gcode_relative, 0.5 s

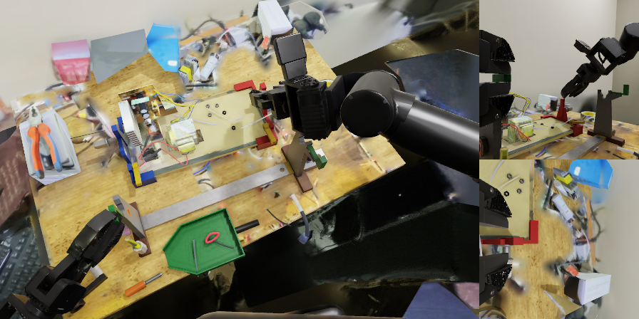R 614 -143 141, 71 10 -70, 14 -99 -1, 33. L 350 212 220, 71 -70 -2, -4 0 -100, 10. Camera 157 24 823, 40 -9 -91, -21 -98 0

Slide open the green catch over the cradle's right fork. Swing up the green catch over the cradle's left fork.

T1 G91 G1 X0.0 Y0.0 Z0.0 A0.0 B0.0 C0.0 S33.7
T2 G91 G1 X-8.1 Y-1.2 Z-4.7 A1.8 B-10.3 C-0.2 S5.5
